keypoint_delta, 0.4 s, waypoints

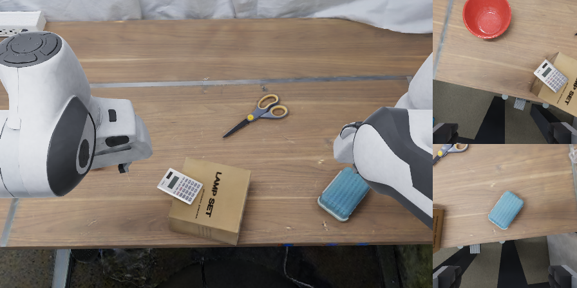R 291 607 323, -1 100 0, 99 1 -11, 78. L -201 586 309, -1 100 0, 97 1 23, 77. Camera 876, 0 85 53, 100 0 0

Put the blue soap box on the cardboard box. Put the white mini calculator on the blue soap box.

R502609539512501530493498465 L542565544481499541528500453
